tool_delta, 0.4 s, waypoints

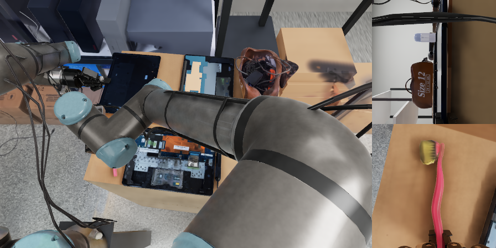R -249 743 226, 0 100 -3, 99 0 16, 9. L -314 757 523, 99 2 -10, -2 100 -1, 7. Camera 762, -1 91 41, 100 1 0

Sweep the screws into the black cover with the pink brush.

R500500500500500500525 L500500500499500500526
